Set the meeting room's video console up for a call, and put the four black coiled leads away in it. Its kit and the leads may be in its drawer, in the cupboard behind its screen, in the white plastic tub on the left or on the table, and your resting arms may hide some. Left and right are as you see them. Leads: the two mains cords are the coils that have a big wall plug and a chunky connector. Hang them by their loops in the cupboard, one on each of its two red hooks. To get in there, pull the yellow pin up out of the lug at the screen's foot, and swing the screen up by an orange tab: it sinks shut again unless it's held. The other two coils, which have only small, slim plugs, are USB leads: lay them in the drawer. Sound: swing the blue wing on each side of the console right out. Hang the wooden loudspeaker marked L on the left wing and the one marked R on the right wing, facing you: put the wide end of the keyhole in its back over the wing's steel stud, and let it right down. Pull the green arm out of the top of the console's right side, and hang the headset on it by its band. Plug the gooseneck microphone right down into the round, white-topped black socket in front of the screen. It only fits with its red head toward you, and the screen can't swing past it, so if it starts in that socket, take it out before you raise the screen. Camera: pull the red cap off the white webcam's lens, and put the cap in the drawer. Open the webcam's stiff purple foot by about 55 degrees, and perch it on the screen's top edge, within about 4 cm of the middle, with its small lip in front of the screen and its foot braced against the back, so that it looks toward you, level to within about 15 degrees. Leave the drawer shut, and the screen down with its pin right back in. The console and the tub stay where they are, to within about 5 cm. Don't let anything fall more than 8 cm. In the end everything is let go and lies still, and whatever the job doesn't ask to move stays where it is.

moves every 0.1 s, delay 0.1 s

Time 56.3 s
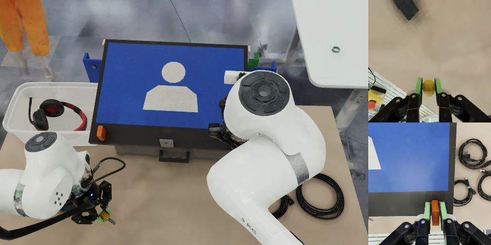C555 R529670359502593538600500493013e583621229 L441742335520597487556499583020e383620248

R500462496493500500490 L505527498
R500466498494500500490 L503516500
R500470498495500500490 L501511500
R500473500496500500490 L501506499
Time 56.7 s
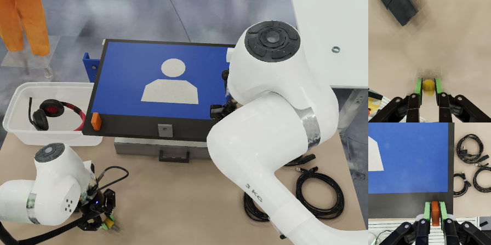C555 R529656358502596529600500493013e582620236 L442753334521597485555501583020e386621256

R500478500496500500490 L502501499
R500479500497499501490 L502498499
R500482500498499501490 L502498499
R500486500 L501498499501501500518
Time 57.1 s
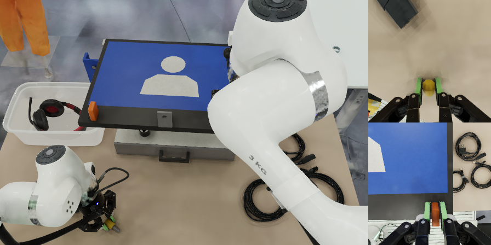C555 R529649359502597524600500493013e580620243 L442755334521597486555501583020e387621257

R500489500498500500490 L501498499501501500518
R500489500 L501499499500500500518
R500489500498500500490 L500500499500500500511
R500489500 L500500500
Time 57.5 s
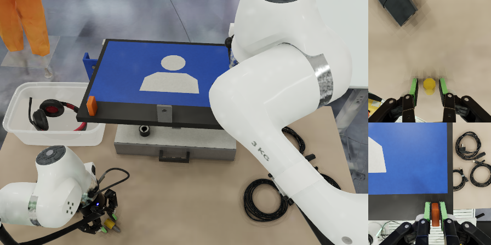C555 R529646360501598522600500493013e580620247 L442754334521597486556500583037e387621256

R500489500
R500491500
R500494499
R500496498
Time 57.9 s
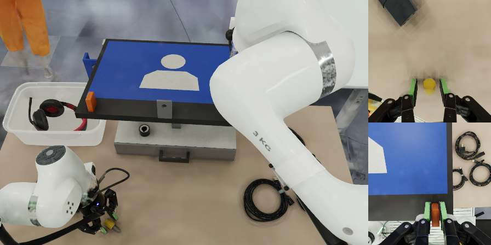C555 R529643361501598521600500493013e579620249 L442754334521597486556500583038e387621256

R500497498
R500497498
R500497498
R500498498
R500498497
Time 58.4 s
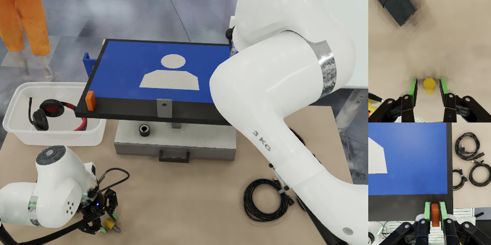C555 R529643361501598521600500493013e579620249 L442754334521597486556500583038e387621256

R500499497
R500499497
R500499497 L497487502
R500499497 L494473504
R500499497 L493463503
R500499497 L494465501
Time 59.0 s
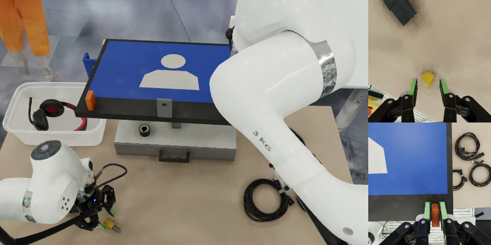C555 R529643361501598521600500493013e579620249 L441749335521597487556499583038e385620253

R500499497 L497470504502502501505
R500499497 L497470507506504501505
R500499497 L498478511511507502513
R500499497 L499488513514509502510
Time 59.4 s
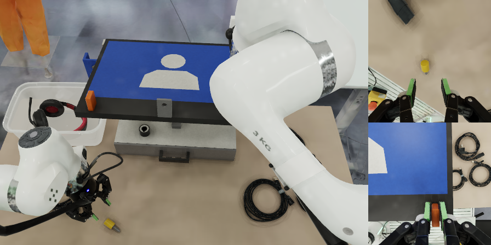C555 R529643361501598521600500493013e579620249 L440734338520598492560494580045e381621244

R500499497 L500495515516510502518
R500499497 L500494515516510502510
R500499497 L500491514516510503517
R500499497 L501492514515510503509
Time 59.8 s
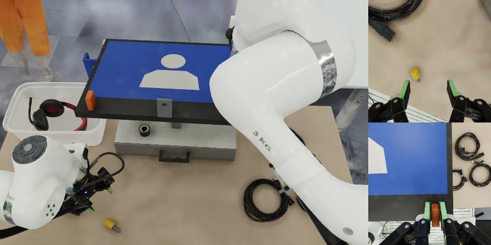C555 R529643361501598521600500493013e579620249 L440730345518598512572478566063e380621237

R500499497 L500493515515510504512
R500499497 L500493516516510504505
R500499497 L500492516516509505507
R500499497 L499493515516509506500
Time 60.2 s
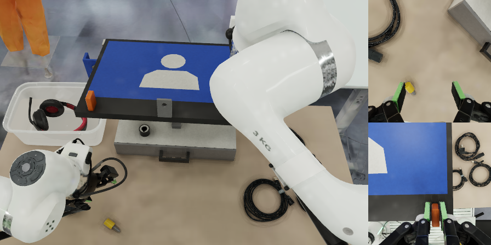C555 R529643361501598521600500493013e579620249 L441726351517593532582469548076e380622234

R500499497 L499492515515509507500
R500499497 L500492515515508507500
R500499497 L499492516515508507500
R500499497 L499492516516508508500
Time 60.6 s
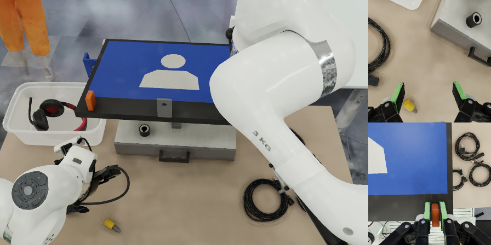C555 R529643361501598521600500493013e579620249 L441723358514585551590468529079e383622232

R500499497 L500492516515507509500
R500499497 L500492516515506509500
R500499497 L500491517515506510500
R500499497 L500491516515506510500
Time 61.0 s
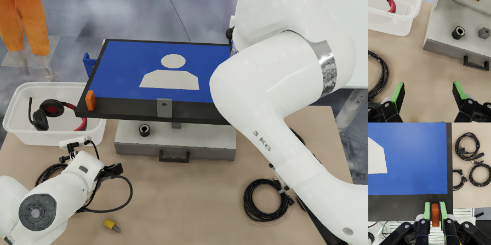C555 R529643361501598521600500493013e579620249 L442719364511575565596474513079e392623230

R500499497 L501491516515505511500
R500499497 L501490516515505511500
R500499497 L501488522515505511500
R500499497 L502485526515506511500
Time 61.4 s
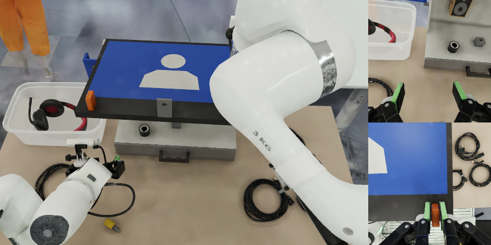C555 R529643361501598521600500493013e579620249 L442715371507558581600491498079e415631227

R500499497 L503484532510504507500
R500499497 L504484532505501502500
R500499497 L506482533502501500500
R500499497 L504488522
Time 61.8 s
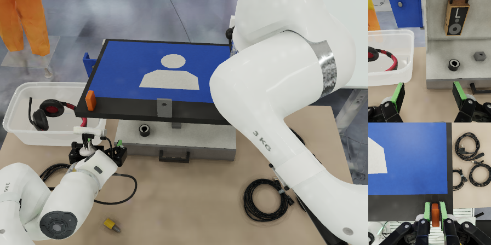C555 R529643361501598521600500493013e579620249 L443708384506548588600500493079e430637233

R500499497 L509494522
R500499497 L515495526
R500499497 L518493536
R500499497 L511494525
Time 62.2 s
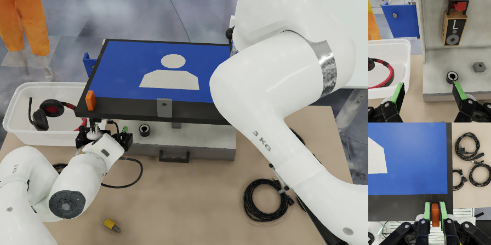C555 R529642361501598521600500493013e579620249 L447706394506547588600500493079e431636241

R500499497 L513498521
R500499497 L518499523
R500499497 L523498533
R500499497 L515497524
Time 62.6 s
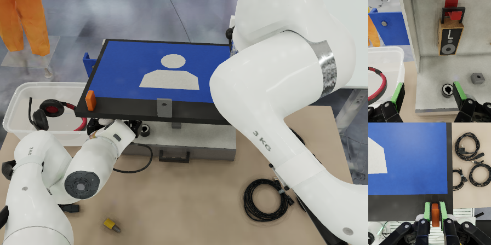C555 R529642361501598521600500493013e579620249 L453705404506547588600500493079e432637250

R500499497 L514499521
R500499497 L518499524
R500499497 L521497531
R500499497 L515497523
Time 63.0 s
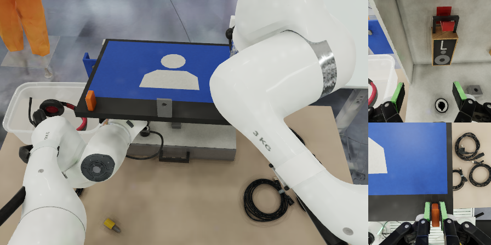C555 R529642361501598521600500493013e579620249 L459705412507548588600500492079e434639258

R500499497 L512498517
R500499497 L512499515
R500499497 L512497517
R500499497 L509498514
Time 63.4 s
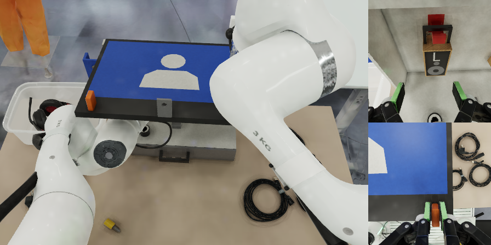C555 R529642361501598521600500493013e579620249 L465705421507548588600500492079e435641266

R500499497 L508498510
R500499497 L507498508
R500499497 L506497507
R500499497 L505497507
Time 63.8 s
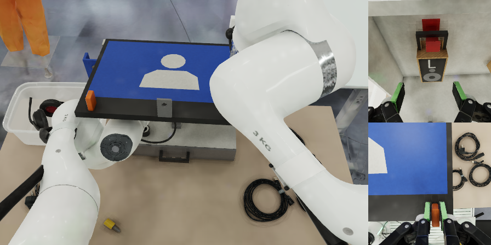C555 R529642361501598522600500493013e579620249 L468705425507548588600500492079e435642270

R500499497 L505497507
R500499497 L505497507
R500499497 L504498505
R500499497 L503498503
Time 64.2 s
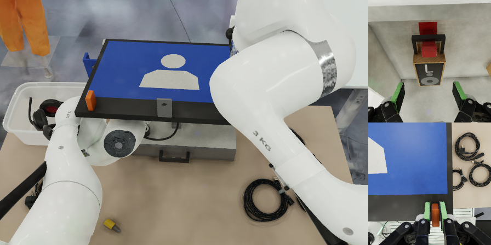C555 R529642361501598522600500493013e579620249 L469705427507548588600500492079e435643271

R500499497 L501497501
R500499497 L502497500
R500499497 L501497500
R500499497 L501497500
R500499497 L501498500
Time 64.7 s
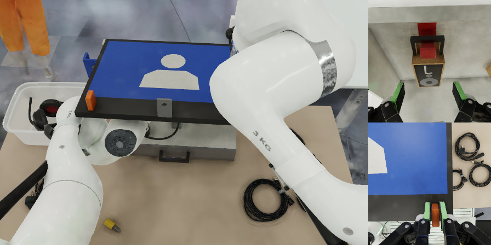C555 R529642361501598522600500493013e579620249 L470705427507548588600500492079e435643272

R500499497
R500499497
R500499497
R500499497
R500499497
R500499497 L500505510499500501500
R500499497 L500510518498500501500
R500499497 L501511522498500500500
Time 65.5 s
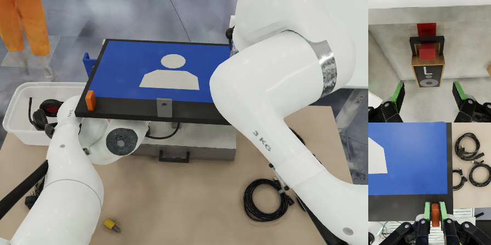C555 R529642361501598522600500493013e579620249 L470706429506548587600501493079e435644273

R500499497 L501508518498500500500
R500499497 L503506512
R500499497 L503503508
R500499497 L501503507
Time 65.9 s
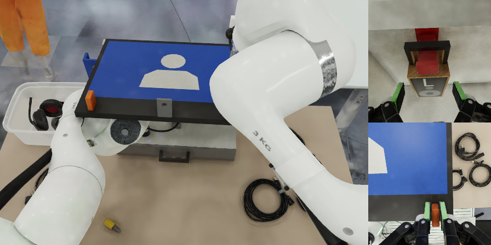C555 R529642361501598522600500493013e579620249 L470709436505550586600501493079e434646281

R500499497 L500504507
R500499497 L501503508
R500499497 L501503508
R500499497 L502503507
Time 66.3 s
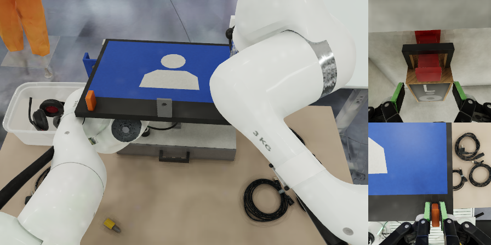C555 R529642361501598522600500493013e579620249 L470711438505551586600501493079e434647283

R500499497 L501502506
R500499497 L501501503
R500499497
R500499497 L501500500499500499460
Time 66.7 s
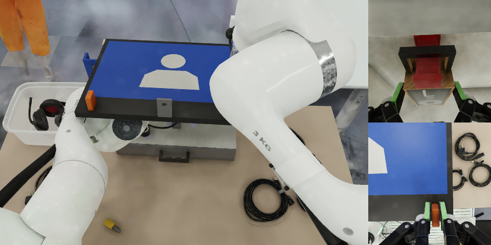C555 R529642361501598522600500493013e579620249 L470712440505550586600501493079e434648285

R500499497 L500499501499500499460
R500499497 L500499501499500500460
R500499497 L500499500500500500460
R500499497 L501501499500500500460
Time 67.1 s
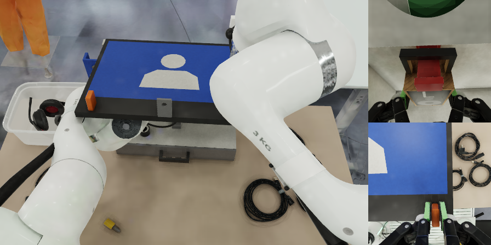C555 R529642361501598522600500493013e579620249 L470711440505551586600501493058e433648285

R500499497 L500501499500500500460
R500499497 L499501500500500500460
R500499497 L499501500500500500460
R500499497
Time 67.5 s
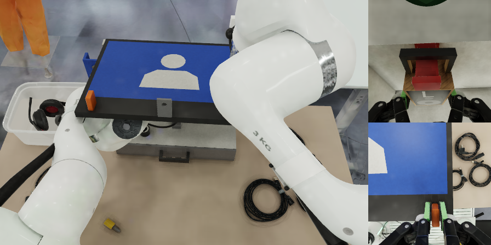C555 R529642361501598522600500493013e579620249 L470711440506551586600500493057e433648285

R500499497
R500499497
R500499497
R500499497
R500499497
R500499497
R500499497
R500499497
R500499497
R500500497
R500500497
R500499497 L500497500
R500500497 L500493500
R500500497 L500489500
R500500497 L501485500
R500500497 L502489500
R500501496 L502492500
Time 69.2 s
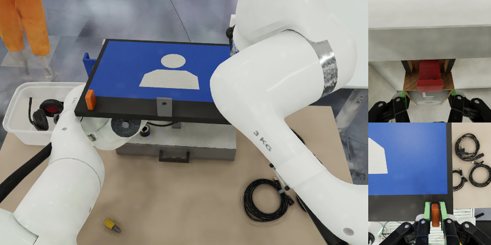C555 R529642361501598522600500493013e579620249 L470709440505551586600500493057e432646284

R500502496 L501494488
R500502496 L501494475
R500502496 L501494465
R500501496 L500495465
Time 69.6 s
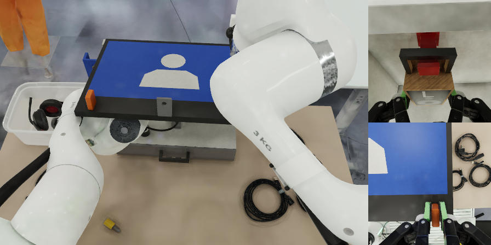C555 R529642361501598522600500493013e579620249 L470709435505551586600501493057e433645281

R500501496 L499498465
R500501496 L499502462
R500501497 L499506465
R500500498 L491513463
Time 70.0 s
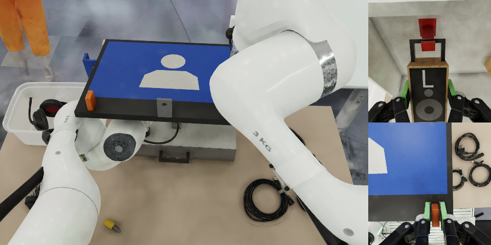C555 R529642361501598522600500493013e579620249 L469705423506549587600500493058e435641268

L500500500500500500490
L500500500500500500490
L503503505
L504501499
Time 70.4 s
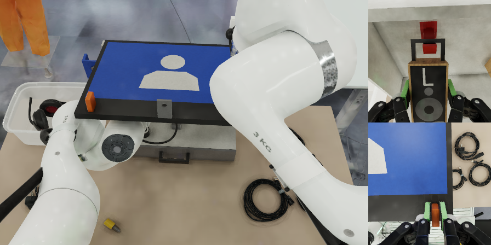C555 R529642360501598521600500493013e579620249 L468704423506548587600501493057e435641267

L504500501
L502499501
L502499501
L502499501
L502500504504500500490
L502502506508500500490
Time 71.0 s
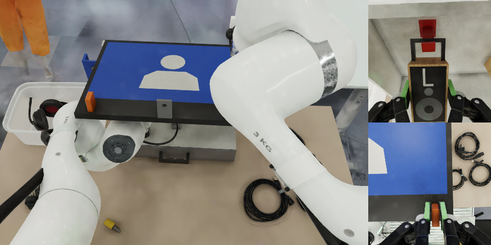C555 R529642360501598521600500493013e579620249 L468705423506548587600501493057e435641267

L502501505507500500490
L501501503506500499490
L501500503506500499490
L500500504506500500490
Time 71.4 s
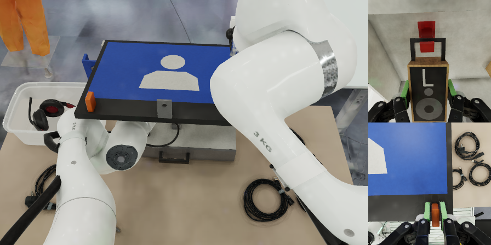C555 R529642360501598521600500493013e579620249 L469706425506540592600501493057e444650267

L501500504507500500490
L501500504507501500490
L501500506510501499490
L501500507510500499490
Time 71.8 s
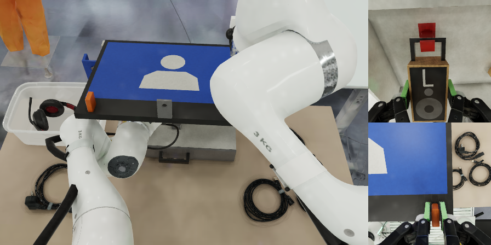C555 R529642360501598521600500493013e579620249 L469707427507530595600501493057e452661266

L501500506509500500490
L501500506509500500490
L501499504506500499490
L501499502
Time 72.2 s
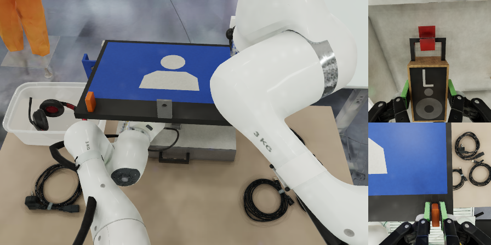C555 R529642360501598521600500493013e579620249 L469708429507518598600501493057e458675267

hold
L500498499
L501498499
L501498499
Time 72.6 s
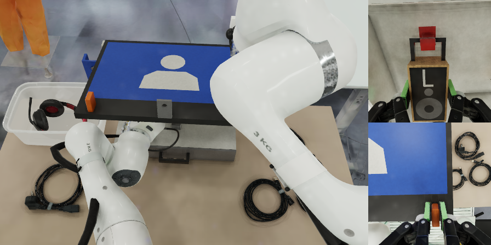C555 R529642360501598521600500493013e579620249 L469708429507517598600500493057e459678267

L501498499
hold
hold
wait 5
L500500500500500500522
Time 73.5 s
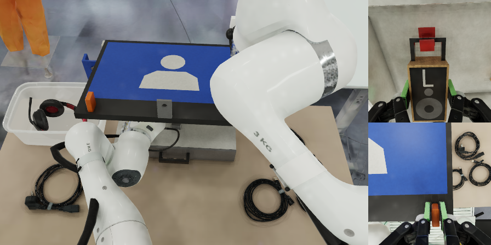C555 R529642360501598521600500493013e579620249 L469707429507517598600501493057e459677266

L500500500500500500522
L500500500500500500522
L500501500500500500516
L500502500500500500508
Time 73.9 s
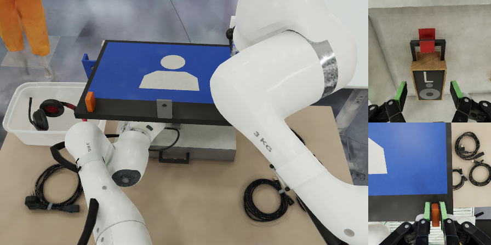C555 R529642360501598521600500493013e579620249 L469707429507517598600500493076e459677266

hold
hold
hold
hold
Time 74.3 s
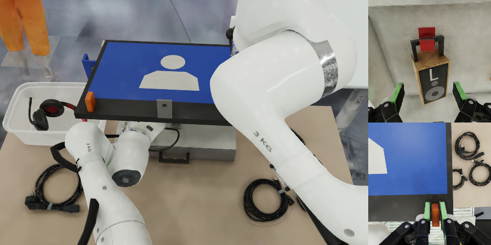C555 R529642360501598521600500493013e579620249 L469707429507517598600501493080e459677266

hold
hold
hold
hold
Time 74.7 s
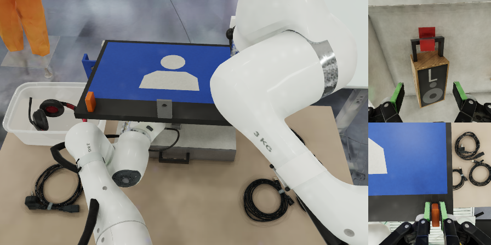C555 R529642360501598521600500493013e579620249 L469708429507517598600501493080e459678266

hold
hold
hold
hold
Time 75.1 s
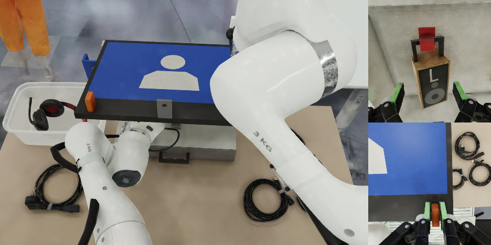C555 R529642360501598521600500493013e579620249 L469707429507517598600501493080e459678266

hold
L500501502495500501500
L500502504490500501500
L501500505486500500500
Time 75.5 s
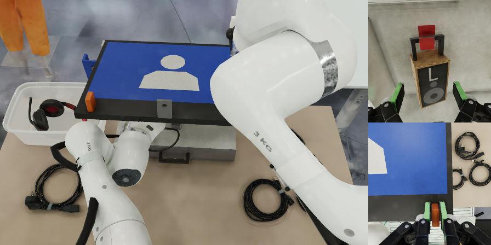C555 R529642360501598521600500493013e579620249 L469708429507521598600501493080e457674267

L501500506487500500500
L502506504487500501500
L503506504488500501500
L502502504487501501500
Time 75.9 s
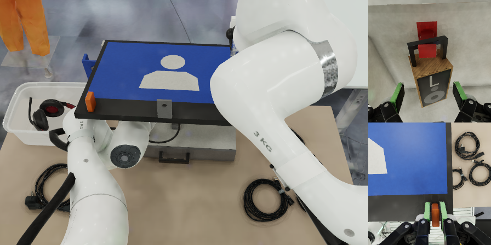C555 R529642360501598521600500493013e579620249 L470709431506538592600500494080e446655273

L501502505487501501500
L501502503492501500500
L502502501
L503504497
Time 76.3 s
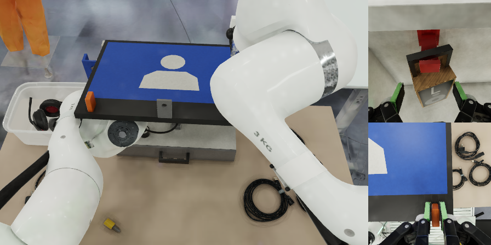C555 R529642360501598521600500493013e579620249 L469708433506550586600500493080e433644279

L502501498
L499498499
hold
hold
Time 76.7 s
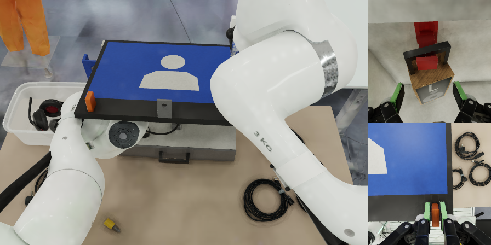C555 R529642360501598521600500493013e579620249 L470709433506550586600500493080e434645278

hold
hold
hold
hold
